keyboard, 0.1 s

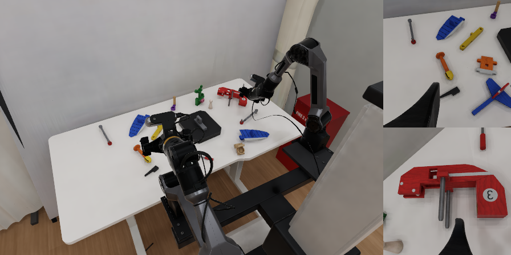R 298 735 1043, -15 64 75, 92 36 -13, 61. L -91 528 516, -32 55 77, 94 5 35, 100. Camera 840, 0 68 73, 100 0 0

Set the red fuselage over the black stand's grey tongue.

R> d4 f10 w1 i1 e1 l2 x1
